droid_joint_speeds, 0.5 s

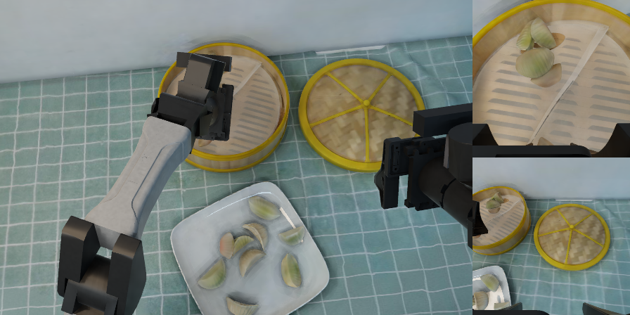R joints 10 69 64 -38 2 8, 319 -243 216, 73 9 -68, 6 -100 -7, 74. L joints -27 146 131 -42 -4 -11, 525 33 43, 52 -19 -83, -27 -96 5, 45. Camera 85 40 910, 40 -5 -92, -14 -99 0

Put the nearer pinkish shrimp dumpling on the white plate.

[0.00, 0.00, 0.00, 0.00, 0.00, 0.00, 0.00, 0.00, 0.00, 0.00, 0.00, 0.01, 0.01, 0.57]
